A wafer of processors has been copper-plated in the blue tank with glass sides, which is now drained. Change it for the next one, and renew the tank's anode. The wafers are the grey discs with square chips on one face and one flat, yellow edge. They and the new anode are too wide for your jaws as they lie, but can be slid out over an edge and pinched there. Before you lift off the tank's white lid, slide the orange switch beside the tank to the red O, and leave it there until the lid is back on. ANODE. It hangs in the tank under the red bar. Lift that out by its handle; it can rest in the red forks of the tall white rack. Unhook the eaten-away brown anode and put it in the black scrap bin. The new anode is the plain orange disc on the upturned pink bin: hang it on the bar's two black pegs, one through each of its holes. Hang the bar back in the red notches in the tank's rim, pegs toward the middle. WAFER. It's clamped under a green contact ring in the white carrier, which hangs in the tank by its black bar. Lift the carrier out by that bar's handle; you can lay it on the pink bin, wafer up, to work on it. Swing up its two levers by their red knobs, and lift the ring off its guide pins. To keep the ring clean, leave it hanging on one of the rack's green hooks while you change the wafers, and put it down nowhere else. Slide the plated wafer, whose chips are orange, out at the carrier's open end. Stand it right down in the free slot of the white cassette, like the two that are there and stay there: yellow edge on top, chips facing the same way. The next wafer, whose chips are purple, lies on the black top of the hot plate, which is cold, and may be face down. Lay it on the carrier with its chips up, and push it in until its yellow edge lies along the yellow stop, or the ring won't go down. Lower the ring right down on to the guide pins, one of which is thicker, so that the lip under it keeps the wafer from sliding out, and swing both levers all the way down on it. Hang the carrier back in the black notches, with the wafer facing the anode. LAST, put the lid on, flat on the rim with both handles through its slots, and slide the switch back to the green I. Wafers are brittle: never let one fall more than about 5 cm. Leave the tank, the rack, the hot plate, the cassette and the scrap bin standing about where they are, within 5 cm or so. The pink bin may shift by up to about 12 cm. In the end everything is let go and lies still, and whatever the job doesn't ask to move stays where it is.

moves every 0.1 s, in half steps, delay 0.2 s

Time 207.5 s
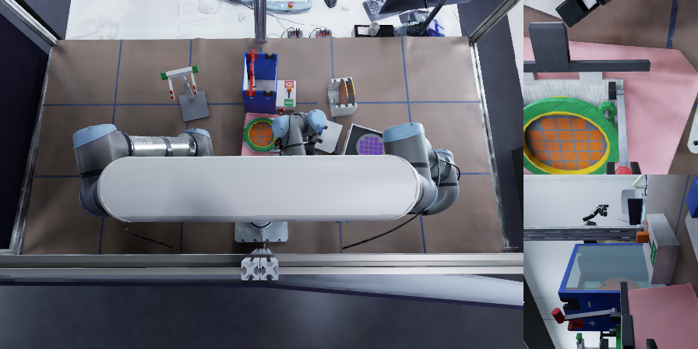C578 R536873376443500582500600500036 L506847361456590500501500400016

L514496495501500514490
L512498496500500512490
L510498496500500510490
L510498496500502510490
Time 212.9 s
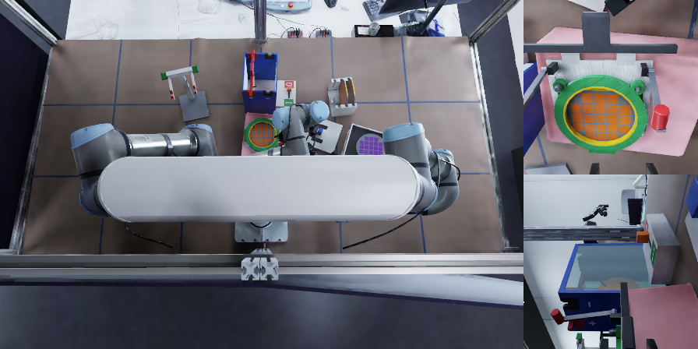C578 R536873376443500582500600500036 L504832370456590508499509400042

L492498502
L494500502
hold
hold
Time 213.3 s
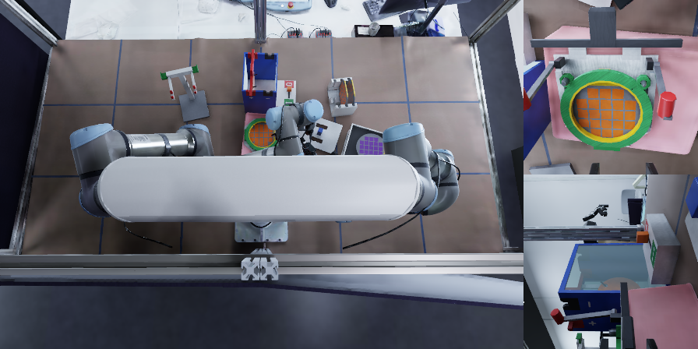C578 R536873376443500582500600500036 L501831371459591510499511401042

hold
L496516500498504496500
L488552496492510488500
L472600493483522477500
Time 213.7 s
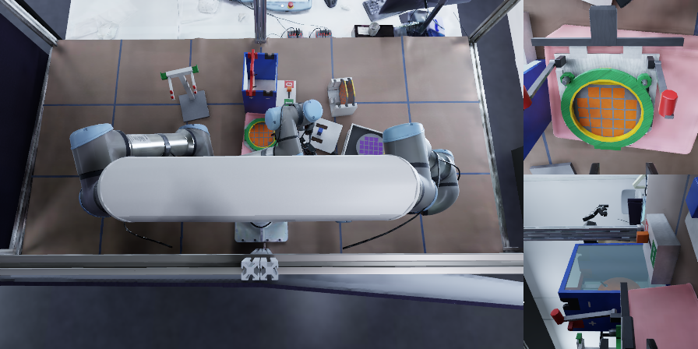C578 R536873376443500582500600500036 L501831371459590511499511401042

L451644486477536463500
L427666475472550453500
L409664466472558445500
L398642456474562445500
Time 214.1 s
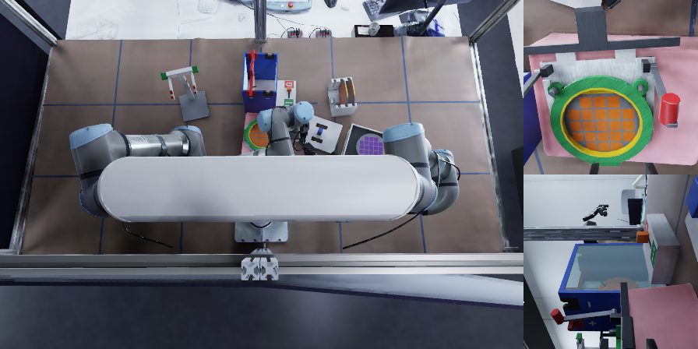C578 R536873376443500582500600500036 L498841370467594508492506400042

L400606452478560449500
L418570457484548459500
L445540468491534470500
L467520479495520482500
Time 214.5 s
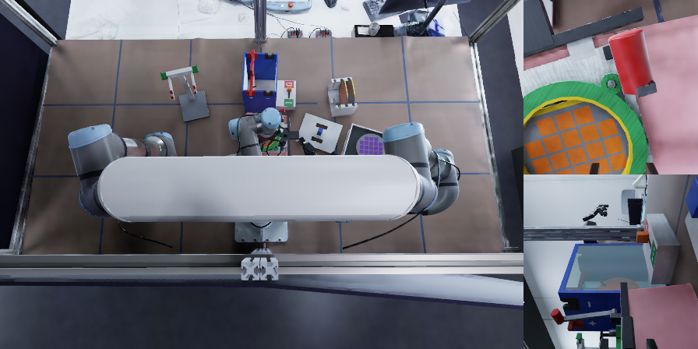C578 R536873376443500582500600500036 L486860366490599503469499405042

L484508489498510490500
L494502494498506496500
hold
hold
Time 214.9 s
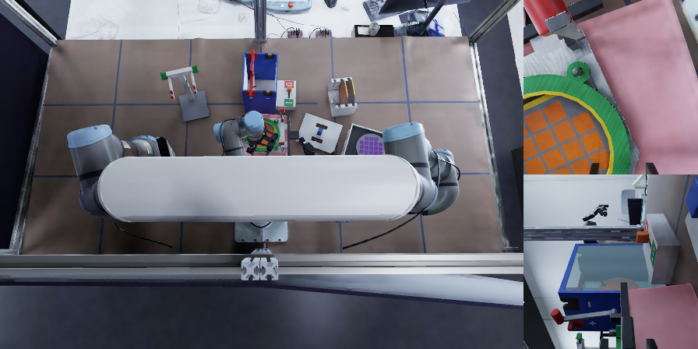C578 R536873376443500582500600500036 L481863363499600500459500409042

hold
hold
L502506500
L502512500
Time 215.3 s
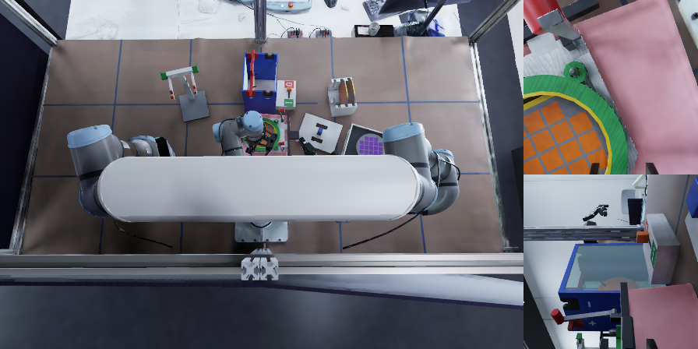C578 R536873376443500582500600500036 L481863363500600500458500409042

L504518500
L502522500
L502524500
L502524498
L500520498
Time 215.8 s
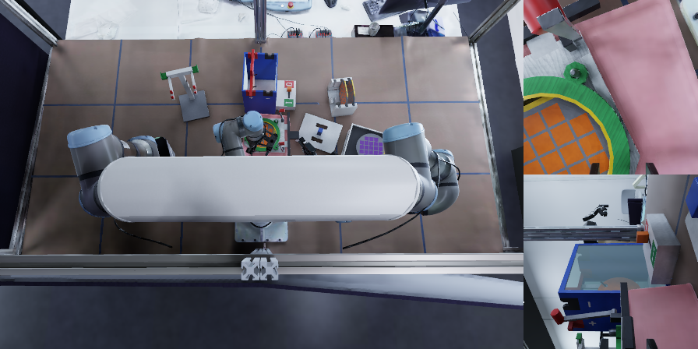C578 R536873376443500582500600500036 L481865363500600500458500409042

L500518498
L500516498
L500516498
L500516498
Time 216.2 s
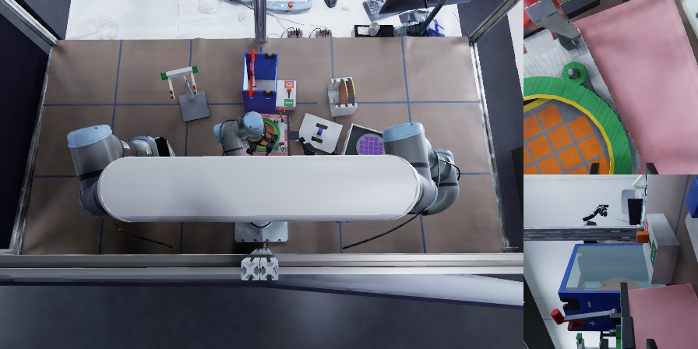C578 R536873376443500582500600500036 L481867363500600500458500409042

L500514498
L500514498
L500512498
L500512498
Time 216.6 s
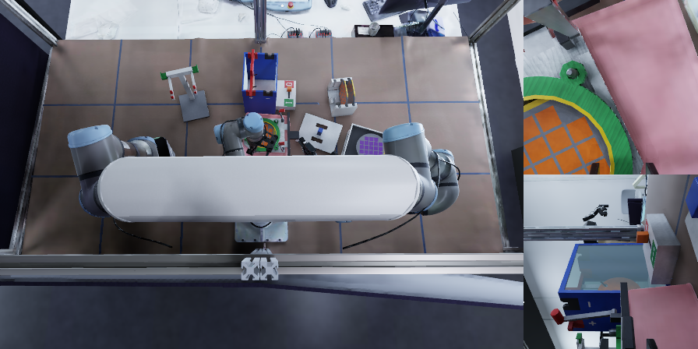C578 R536873376443500582500600500036 L481868363500600500458500409042

L500512498
L500512498
L500512498
L500512498
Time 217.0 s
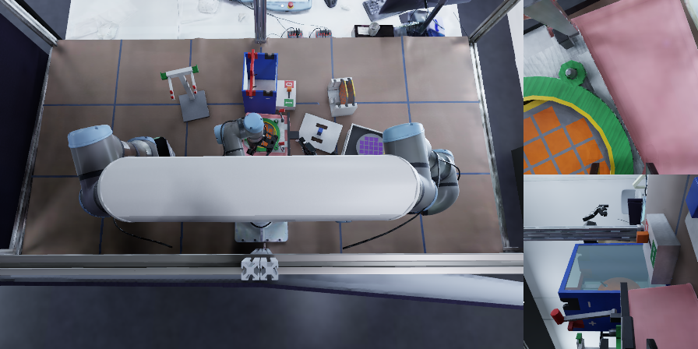C578 R536873376443500582500600500036 L481869363500600500458500409042

L500512498
L500512498
L500512498
L500510498
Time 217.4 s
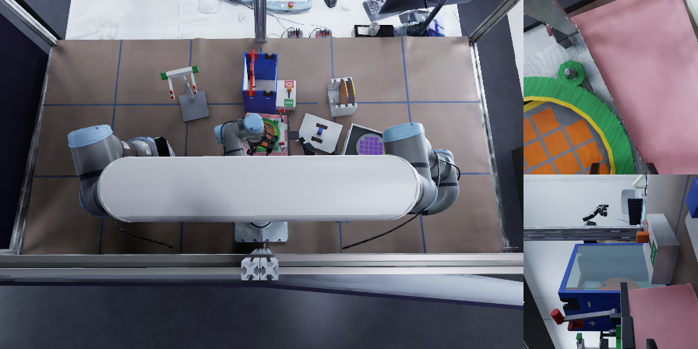C578 R536873376443500582500600500036 L481870363500600500458500409042

L500508498
L500506498
L500504498
L500504498
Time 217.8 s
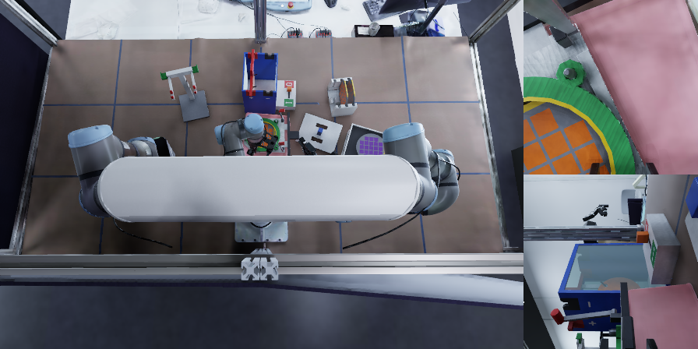C578 R536873376443500582500600500036 L482871363500600500458500409042

L500502498500498500460
L500500498500498500460
L500500500500500500460
hold
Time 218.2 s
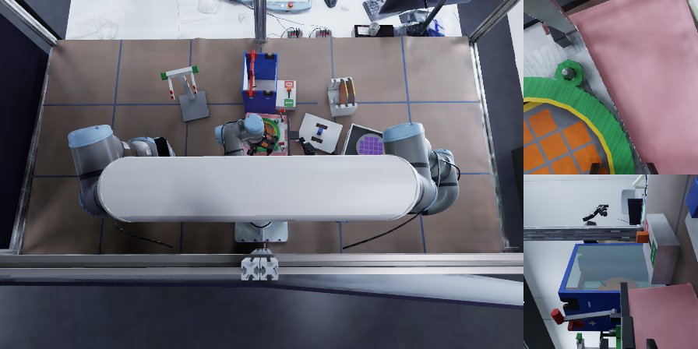C578 R536873376443500582500600500036 L482872363500600500458500409042

L500498500500500500467
L500498500500500500478
L500498500500500500478
L500488500500500500478
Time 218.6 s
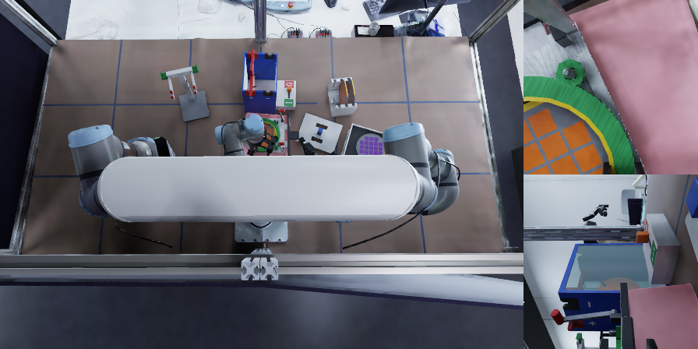C578 R536873376443500582500600500036 L481872363500600500458500409022

L500480500
L500470500
L502462502
L502456502
L502452502
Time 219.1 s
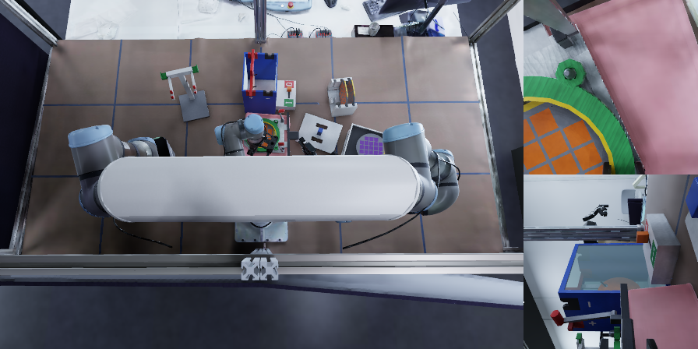C578 R536873376443500582500600500036 L481870362499600500458499409022

L502450502
L502452502
L502464504
L502474504
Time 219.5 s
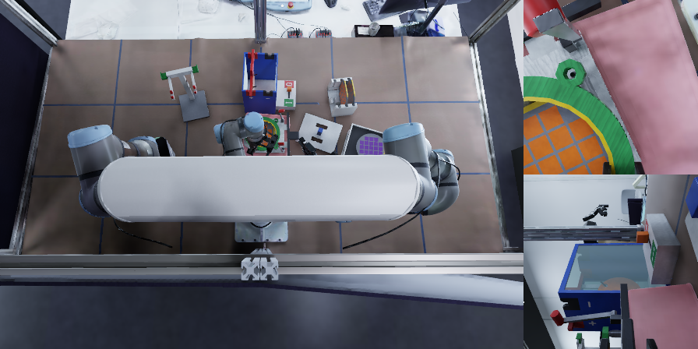C578 R536873376443500582500600500036 L481865362499600500458499409022

L502484504
L502490502
L502494502
L502496502
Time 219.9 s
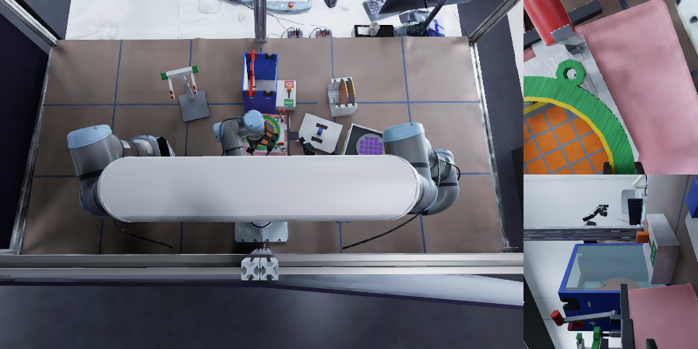C578 R536873376443500582500600500036 L481862363499600500458499409022

L502496502
hold
hold
hold
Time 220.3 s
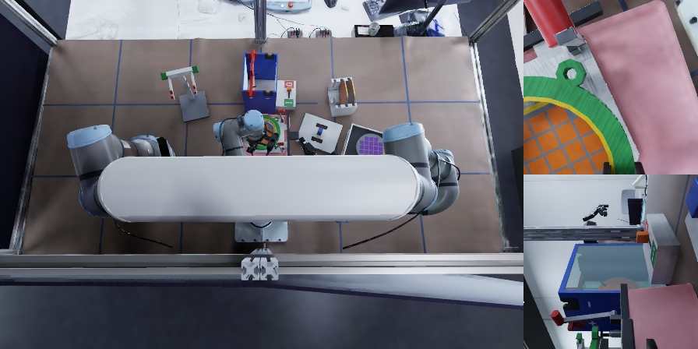C578 R536873376443500582500600500036 L481861363500600500458500409022

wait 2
L494500502
L480494505494498498490
L458486512488496494490
L435474517480494491490
L411456521473492485490
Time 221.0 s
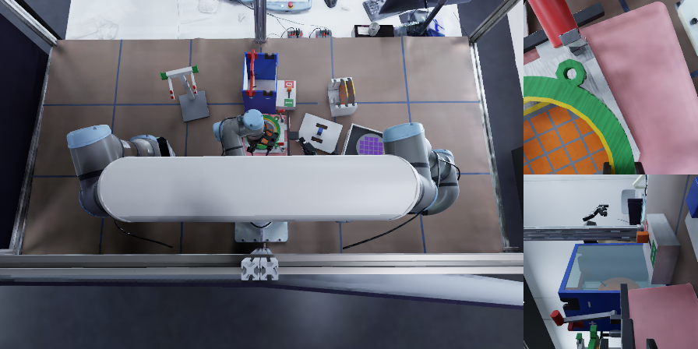C578 R536873376443500582500600500036 L481860363500600499458499409022

L393438522467492479490
L381416521463490475490
L374396515461490469490
L374378509459490466490
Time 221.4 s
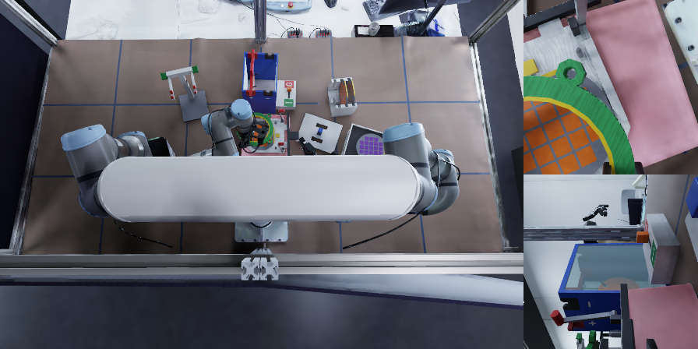C578 R536873376443500582500600500036 L472856365506599489461492408022

L378364501460490461490
L386356494462492459490
L397354488468492459490
L411362483473494463490
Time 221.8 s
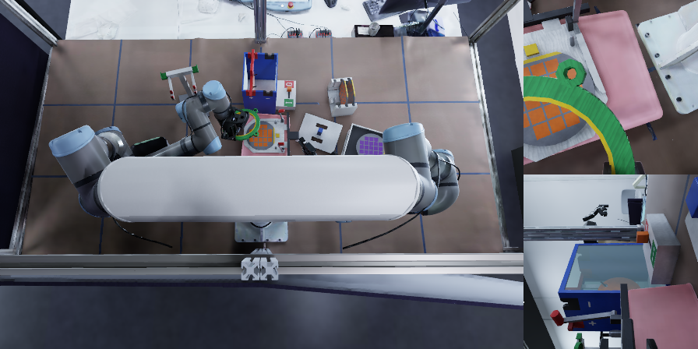C578 R536873376443500582500600500036 L457842367520594473463482409022

L427380483479494467490
L445410486485496475490
L466440489489498484490
L480466493494498490490
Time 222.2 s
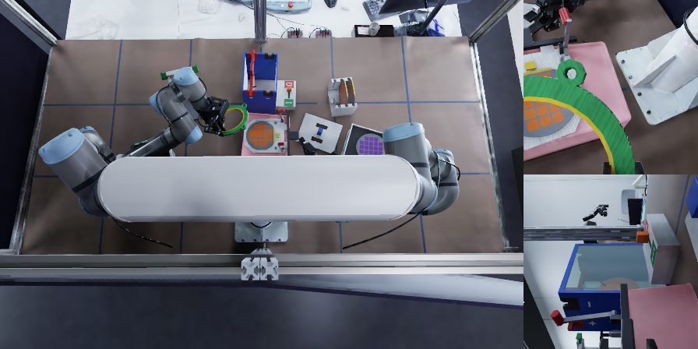C578 R536873376443500582500600500036 L446826366535586463463477410022

L490484496
L494494498
L496498500
hold
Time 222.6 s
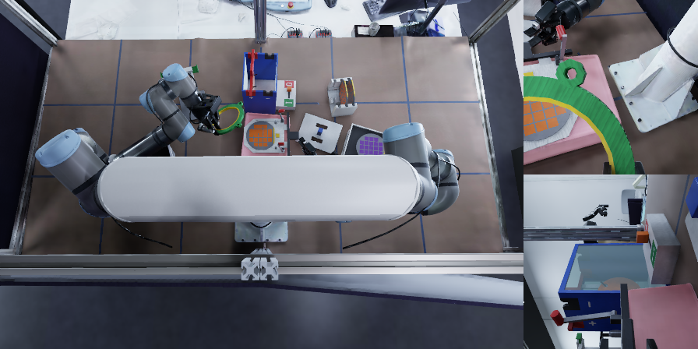C578 R536873376443500582500600500036 L443820365540583461462476411022

L488500500498498500490
L464496503492494498490
L428488507482486495490
L390476514470476489490
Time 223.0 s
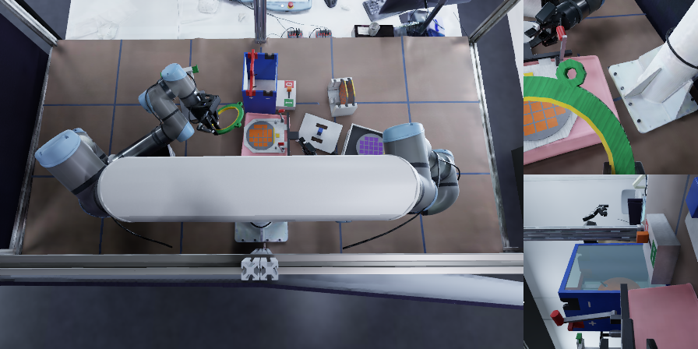C578 R536873376443500582500600500036 L442820365540582460462475411022

L355458522459464482490
L329438531453450472490
L313414541452438460490
L308392553456428448490
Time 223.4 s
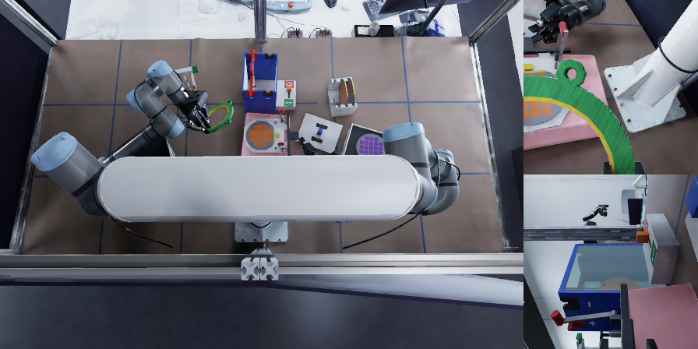C578 R536873376443500582500600500036 L430817366547576455469467411022

L306376564464422439490
L311368569474420437490
L321370571484422439490
L342386564490430446490
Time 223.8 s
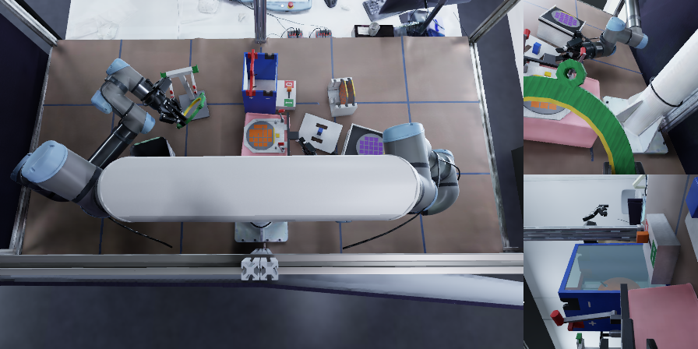C578 R536873376443500582500600500036 L408806371572556459486454412022

L376412549496446458490
L417442533499464472490
L451468520499478484490
L474484511500488492490
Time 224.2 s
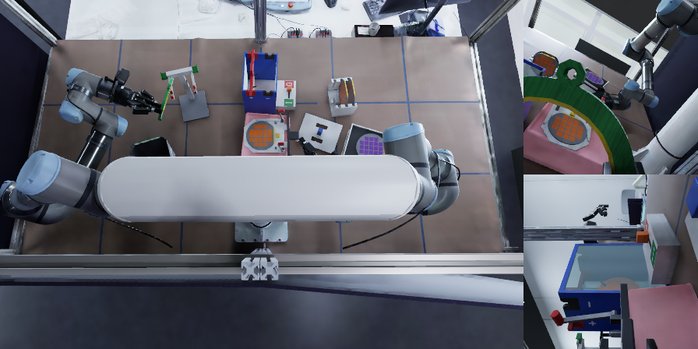C578 R536873376443500582500600500036 L389791379591536480500451413022

L488494506500494496490
L494500502
hold
hold
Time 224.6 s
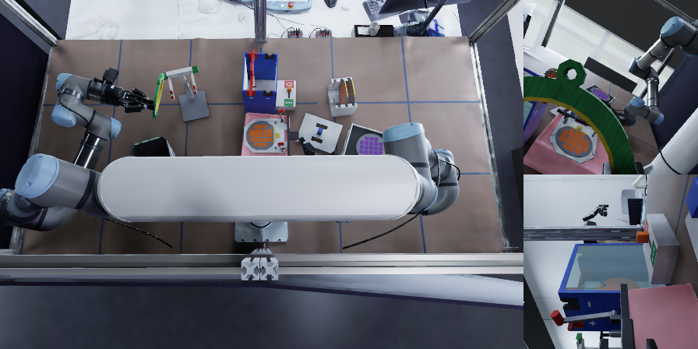C578 R536873376443500582500600500036 L384788380594531487504451413022

hold
L493512516496496496490
L472536555489486486490
L440574606481470473490
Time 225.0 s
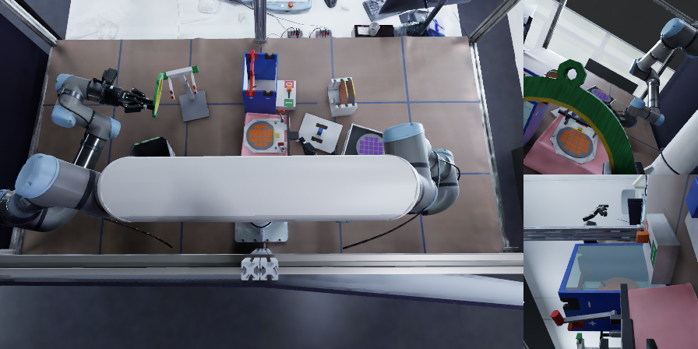C578 R536873376443500582500600500036 L384788381594530487504451413022

L406612652477454463490
L381636671474444461490
L399614636481454471490
L412598607485460479490
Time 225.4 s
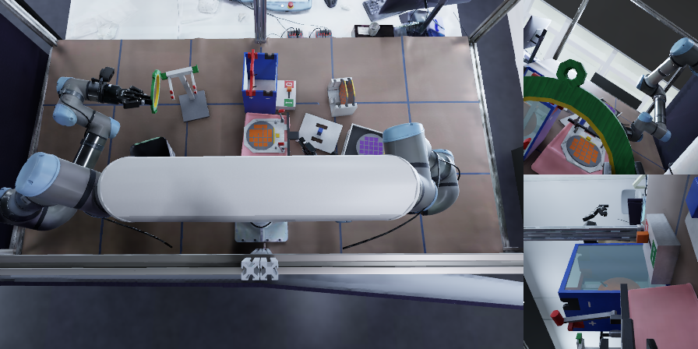C578 R536873376443500582500600500036 L378796391598521496508444417022

L443564566491474486490
L465538539496484492490
L483520521498492496490
L492510510
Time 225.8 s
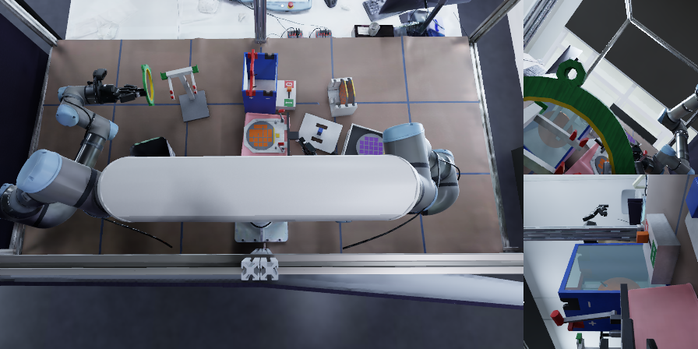C578 R536873376443500582500600500036 L367808405599511512516438423022

L498504504
hold
hold
hold
